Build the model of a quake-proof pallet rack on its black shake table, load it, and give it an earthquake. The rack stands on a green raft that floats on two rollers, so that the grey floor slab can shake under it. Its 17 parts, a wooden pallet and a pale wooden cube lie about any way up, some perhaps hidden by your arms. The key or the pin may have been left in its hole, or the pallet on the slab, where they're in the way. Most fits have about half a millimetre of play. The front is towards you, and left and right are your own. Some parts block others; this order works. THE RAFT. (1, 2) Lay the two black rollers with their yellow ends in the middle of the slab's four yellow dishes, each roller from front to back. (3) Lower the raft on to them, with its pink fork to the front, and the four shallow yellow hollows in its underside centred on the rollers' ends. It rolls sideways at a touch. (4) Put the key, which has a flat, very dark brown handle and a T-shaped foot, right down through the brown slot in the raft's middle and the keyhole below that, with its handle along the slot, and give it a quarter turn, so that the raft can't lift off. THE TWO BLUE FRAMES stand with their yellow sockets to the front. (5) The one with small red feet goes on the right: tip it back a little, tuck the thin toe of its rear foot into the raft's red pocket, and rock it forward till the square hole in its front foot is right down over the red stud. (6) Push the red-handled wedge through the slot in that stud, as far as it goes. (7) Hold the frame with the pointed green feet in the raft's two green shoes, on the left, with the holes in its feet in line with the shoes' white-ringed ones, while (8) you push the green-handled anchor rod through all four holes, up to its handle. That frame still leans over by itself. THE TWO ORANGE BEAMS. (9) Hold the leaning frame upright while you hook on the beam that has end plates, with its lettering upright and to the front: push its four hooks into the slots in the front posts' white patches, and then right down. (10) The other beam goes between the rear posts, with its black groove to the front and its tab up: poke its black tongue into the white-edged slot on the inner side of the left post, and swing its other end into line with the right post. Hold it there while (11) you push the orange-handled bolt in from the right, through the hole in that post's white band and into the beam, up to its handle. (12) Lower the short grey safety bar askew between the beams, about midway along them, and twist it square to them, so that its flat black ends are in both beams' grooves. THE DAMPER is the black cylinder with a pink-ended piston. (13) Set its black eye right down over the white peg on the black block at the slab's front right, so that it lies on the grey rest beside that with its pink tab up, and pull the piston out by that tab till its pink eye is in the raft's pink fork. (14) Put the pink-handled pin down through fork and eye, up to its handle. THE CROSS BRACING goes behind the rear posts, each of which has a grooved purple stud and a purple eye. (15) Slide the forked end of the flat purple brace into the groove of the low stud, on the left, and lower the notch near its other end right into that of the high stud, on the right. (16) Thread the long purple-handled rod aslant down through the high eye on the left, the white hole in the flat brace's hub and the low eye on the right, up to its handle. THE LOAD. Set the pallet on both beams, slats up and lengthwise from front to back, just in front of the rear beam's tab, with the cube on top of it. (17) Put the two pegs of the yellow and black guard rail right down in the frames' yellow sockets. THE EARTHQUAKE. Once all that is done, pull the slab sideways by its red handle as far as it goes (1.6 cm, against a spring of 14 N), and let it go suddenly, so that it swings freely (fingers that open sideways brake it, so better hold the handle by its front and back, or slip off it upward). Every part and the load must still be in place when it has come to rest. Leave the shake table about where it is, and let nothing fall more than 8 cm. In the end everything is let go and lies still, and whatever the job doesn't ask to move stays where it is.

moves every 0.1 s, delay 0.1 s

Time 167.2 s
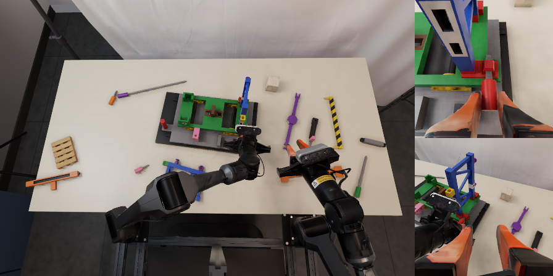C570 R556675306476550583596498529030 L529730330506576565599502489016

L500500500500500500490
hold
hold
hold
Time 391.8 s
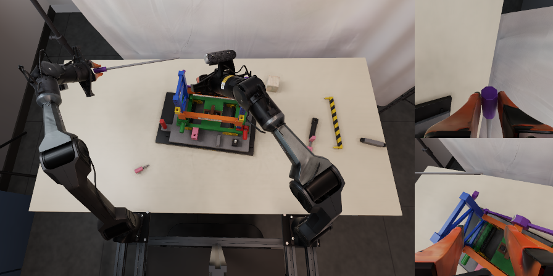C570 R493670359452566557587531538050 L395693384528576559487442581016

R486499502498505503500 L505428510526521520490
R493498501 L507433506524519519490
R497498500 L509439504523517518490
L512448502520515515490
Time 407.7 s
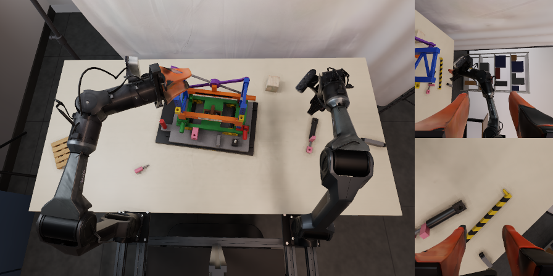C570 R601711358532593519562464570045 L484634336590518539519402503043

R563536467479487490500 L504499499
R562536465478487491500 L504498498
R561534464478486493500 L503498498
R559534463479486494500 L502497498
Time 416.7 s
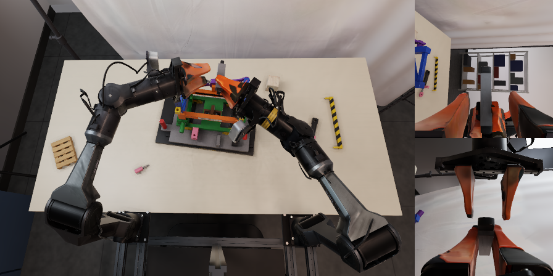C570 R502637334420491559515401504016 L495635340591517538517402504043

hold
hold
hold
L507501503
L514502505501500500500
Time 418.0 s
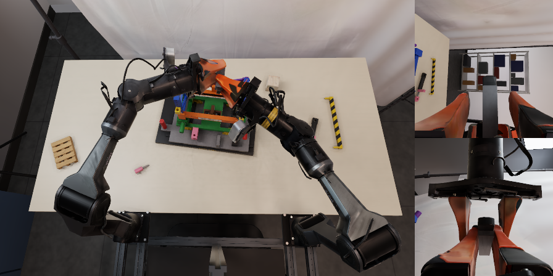C570 R502636334420490559515401504016 L504637344591517538517402503043

L501499500500501500460
L501500500500501500460
L501500499500501500472
L500500498500501500485
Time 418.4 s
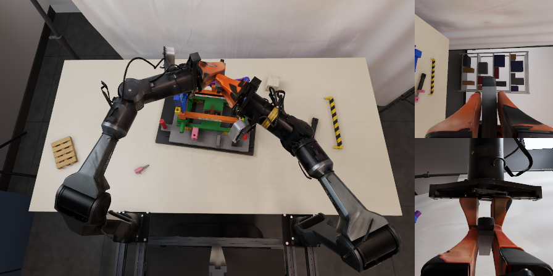C570 R502636334420490559515401504016 L504636344591517538517402503016

L501500498500501500485
L500500499500501500485
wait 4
R500500500499500500514
R500500500499500500514
R500500500499500500511
hold
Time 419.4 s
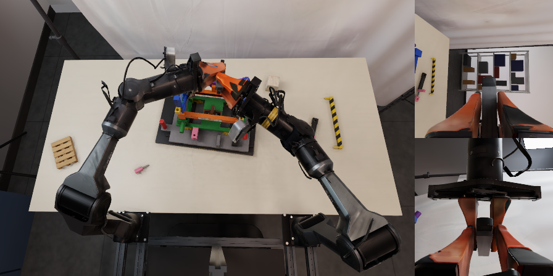C570 R502636334420490559516401504028 L505637344591517538518402503015

hold
hold
hold
hold
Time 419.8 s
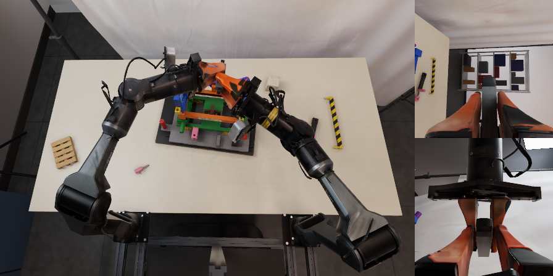C570 R502636334420490559516401504028 L505637344591517538518402503016

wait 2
R508502496
R516503491
R524505485
R527505480
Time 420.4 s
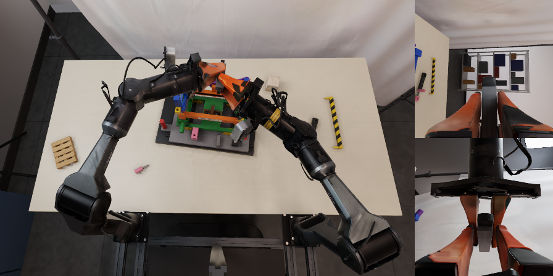C570 R505637333420491560515401505028 L505637344591517538518402503016

R527506486496503503500
R526507494491506506500
R526512508482511512513
R528517519474515517513
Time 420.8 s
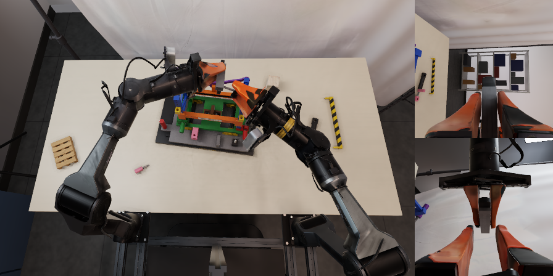C570 R512638329422491562517402507028 L505637344591517538517402503016

R533526529467520522507
R536532533464522524500
R538532532464524526500 L501509500502501505490
R539531529466524526500 L502519501505503509490
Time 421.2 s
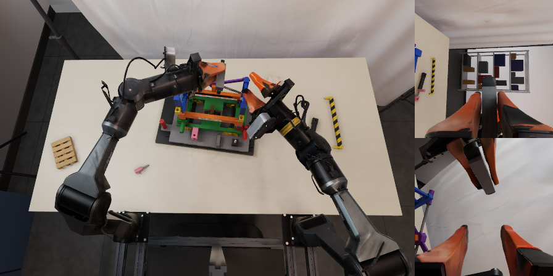C570 R523645339440500580544417533041 L505637344591517538518402503016

R541536526466526526500 L503531503510506517490
R543539524467527526500 L504541505513509522490
R543540520468527525500 L504553509515512528490
R542542515469527525500 L503559512517513531490
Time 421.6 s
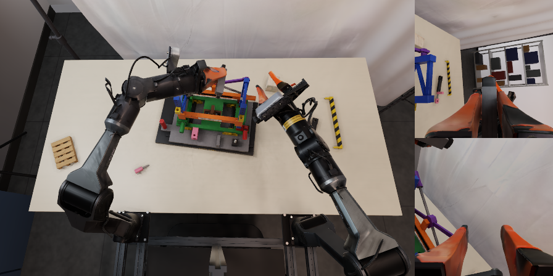C570 R536655346463518591575448541041 L505645345590528534533406490016

R543544511470528525500 L501563515519514533490
R543545507471530524500 L500564516519515534490
R542545503472531524500 L500562515519517534490
R542545499472531522500 L499561515519518534490
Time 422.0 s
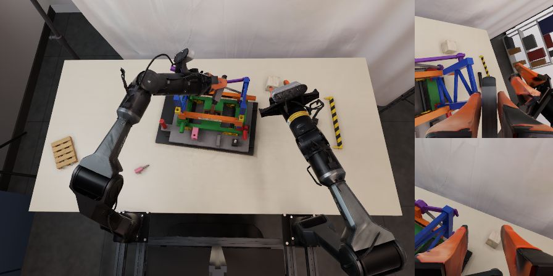C570 R549669349483542589596485525041 L505664349581552528559427466016

R541545495473531521500 L497560515519519534490
R538546492473531522500 L495559515519520535490
R536546489473532523500 L493555514519520534490
R535545487473532523500 L492552514518519533490
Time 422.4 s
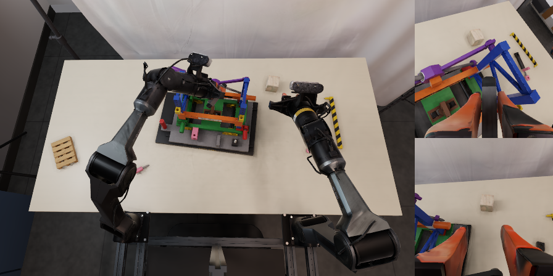C570 R561683348500565576599512490041 L504683354563573525569461439016

R534544484474532523500 L493546515517517529490
R533543483474533523500 L495541515516515526490
R531542482475533523500 L496539510511510518490
R529540482475533524500 L497538507507506512490
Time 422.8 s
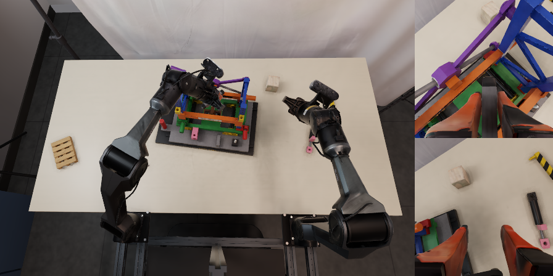C570 R571695344505583556585526454041 L502697357545585527563491423016

R528539482476533525500 L499529505504502505490
R528538482477534526500 L500522505502500502490
R527536483479534528500 L501512505
R527535484480535528500 L501507503
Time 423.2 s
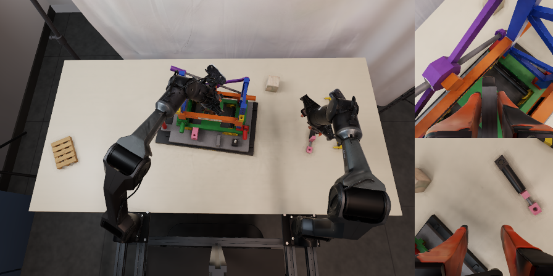C570 R582709338495596528547527416041 L501706359539587530560501420016

R527533486482534529500 L501505502
R527532488483534529500 L501505502
R525529489486531528500 L500505501
R523526490489529526500 L501505501
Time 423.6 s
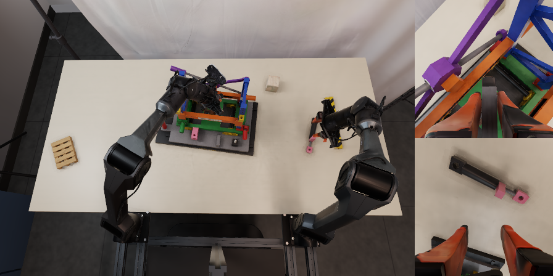C570 R593720335474595515503516401041 L501706359539587530560501420016

R518522492492524522500 L501504501
R515519494494520519500 L501503500
R509516496496513513500 L500502500
R505515496497508509500
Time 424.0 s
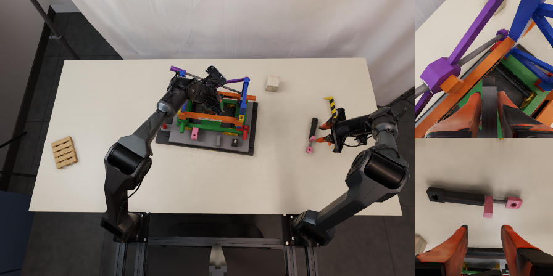C570 R600727333457589516474505404041 L501707359539587531560501420016

R501509497498504505500
R499505498499502503500
R499502498
R499502498
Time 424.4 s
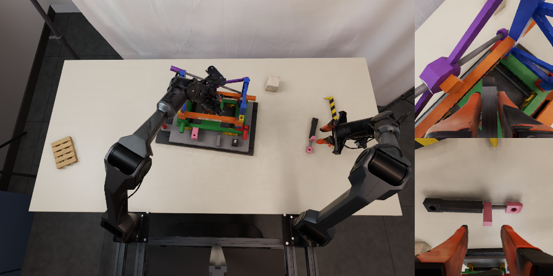C570 R601730332454587517469502405041 L501707359539587531560501420016

R499502498
R499502498
R499502498
R499502498
R499501498
R499501498
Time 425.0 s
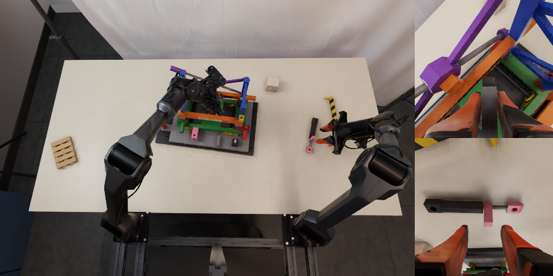C570 R601730332453587517468501405041 L501707359539587531560502420016

R499501498
R499500498
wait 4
L500504500
L500509500
L500513500
L501514500
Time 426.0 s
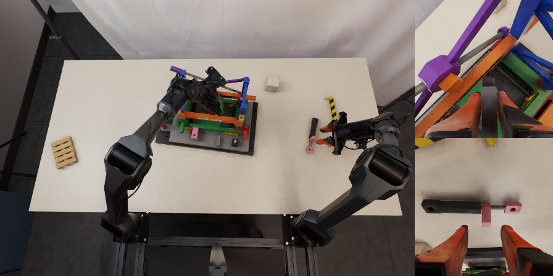C570 R601730332453587517468501405041 L501709359539587531560502420016

L500510501500498499490
L500506501501496499490
L501504501500495499490
L503503500500494498490
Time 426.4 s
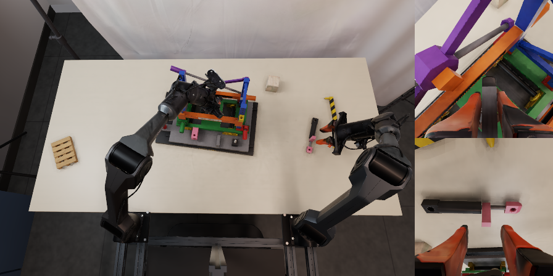C570 R601730332453587517468501405041 L500713359538587532561502421016

L502500500500496499490
hold
L500497500
L500497500
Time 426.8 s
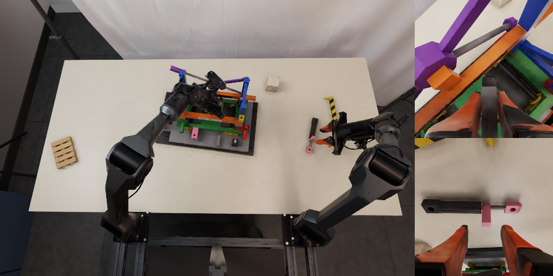C570 R601730332453587517468501405041 L501714359537587533564502423016

L501497500
L501497500
L500497500
L500498501
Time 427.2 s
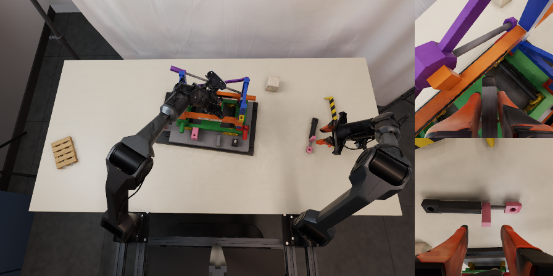C570 R601730332453587517468501405041 L501714359537587533565502424016

L500498501
L500498501
L500498501
L500498501
L500498501
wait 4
L500498500
L500497500499500499490
L500498500
hold
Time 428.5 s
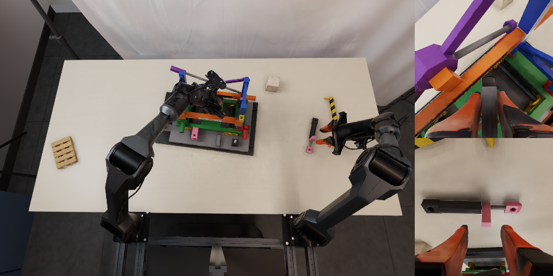C570 R601730332453587517468501405041 L501713360537587534565502424016

L501502497
L501502497
L500502497
L500503498
L500503498
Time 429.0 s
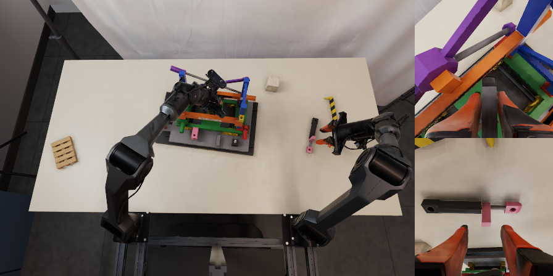C570 R601730332453587517468501405041 L502713360538587533565501424016

L500502499
L500502499
L500502500
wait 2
L499502500
L498503501
L498503501
L498503501
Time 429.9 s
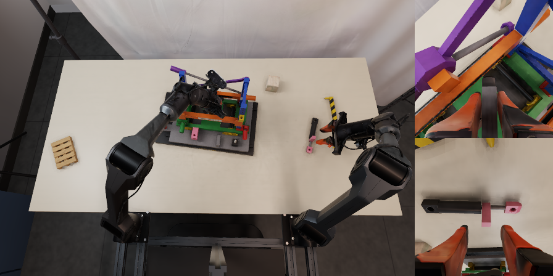C570 R601730332453587517468501405041 L502713359538587532564500423016

L498503501
L499503501
L499503500
L499503500
L499502500
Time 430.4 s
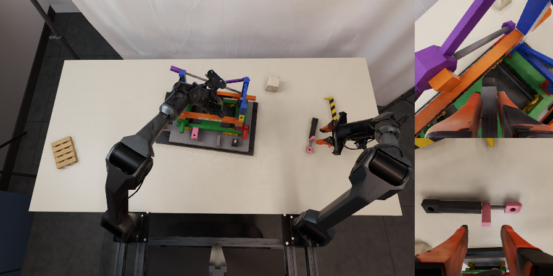C570 R601730332453587517468501405041 L501713359538587532564500423016

hold
hold
hold
hold
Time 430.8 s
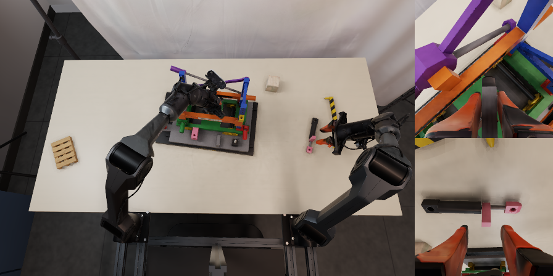C570 R601730332453587517468501405041 L501714359538587532564500424016

hold
L501498500501497500490
L501496500502494500490
L500496500502492500490
L500494500502491500490
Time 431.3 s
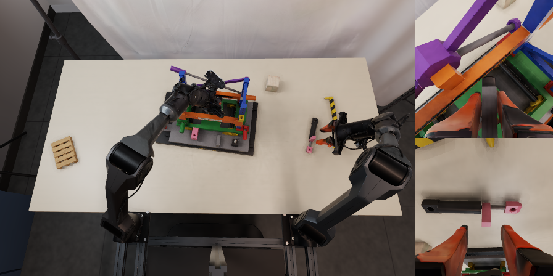C570 R601730332453587517468501405041 L500715360536587534568501426016

L501492500501491499490
L501491500501491499490
L501491500502491499490
L501491501502491500490
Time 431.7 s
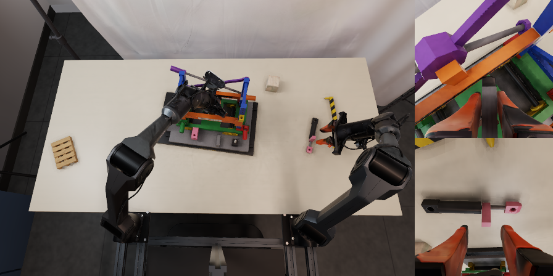C570 R601730332453587517468501405041 L500715360533587537575500434016

L501491501502491500490
L500491501501489498490
L500491501500488497490
L500491501500485496490
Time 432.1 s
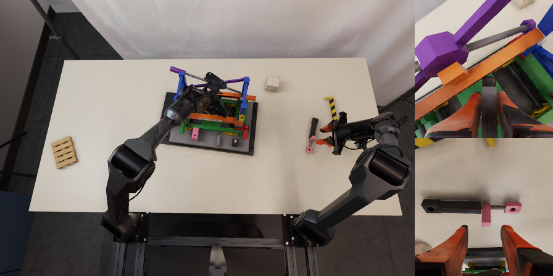C570 R601730332453587517468501405041 L500715360528587541577505437016

L500491501499483495490
L499492501498482494490
L499492501497480492490
L499493501496478492490
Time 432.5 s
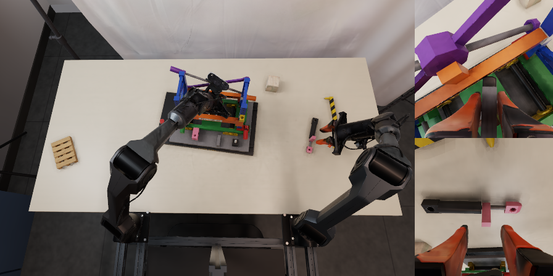C570 R601730332453587517468501405041 L500715360523587544579510440016

L498494502496476491490
L497495502495475491490
L497495502495474490490
L496495502495474490490
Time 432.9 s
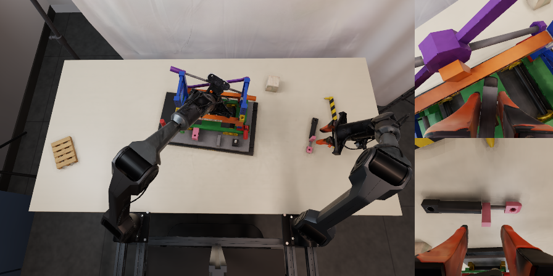C570 R601730332453587517468501405041 L500715360518587547583511446017

L496495503496472489490
L495494503496471488490
L495494503496470487490
L494494503496468487490
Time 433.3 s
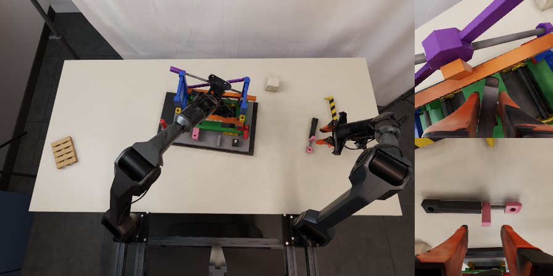C570 R601730332453587517468501405041 L500715360513586549587514452019

L493495504496467486490
L493494504496466486490
L491495505496466485490
L490496506495466484490
